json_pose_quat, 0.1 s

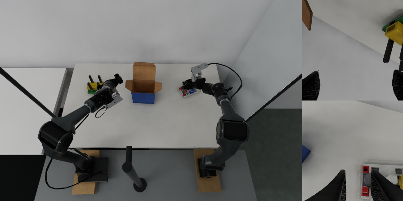R 438 -219 147, 56 40 -72, 48 -87 -11, 32. L 403 206 195, 78 11 -61, -41 84 -37, 89. Camera -160 -27 1014, 48 1 -88, 3 -100 0
{"right": {"position": [0.438, -0.219, 0.147], "rotation": [0.140, -0.904, -0.211, -0.345], "gripper": 0.032}, "left": {"position": [0.403, 0.206, 0.195], "rotation": [0.432, -0.277, 0.855, -0.076], "gripper": 0.089}}

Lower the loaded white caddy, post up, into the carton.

{"right": {"position": [0.448, -0.262, 0.130], "rotation": [0.093, -0.913, -0.184, -0.351]}, "left": {"position": [0.410, 0.202, 0.198], "rotation": [0.418, -0.335, 0.834, -0.135], "gripper": 0.090}}
